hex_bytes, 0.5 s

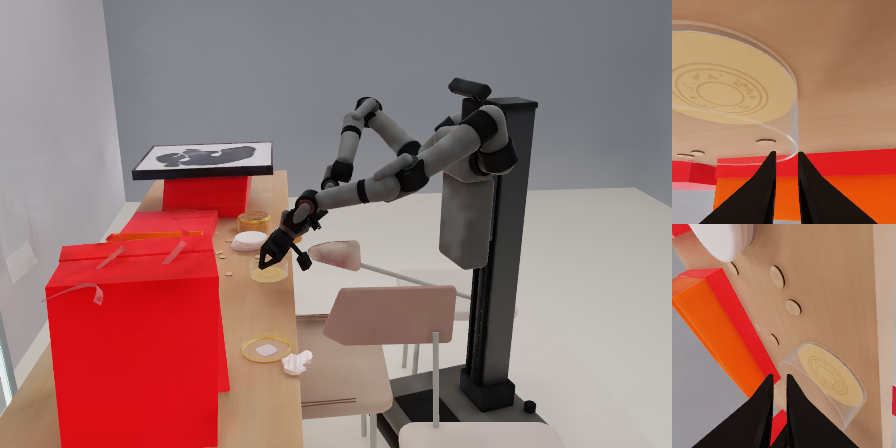R -144 714 1881, -78 60 -21, 63 73 -27, 8. L -209 748 1713, -57 81 14, -22 2 -97, 13. Camera 804, 0 34 94, 100 0 0

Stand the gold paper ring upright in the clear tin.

98C72578974F980AE1E5B7EF9335929237C2817BA0
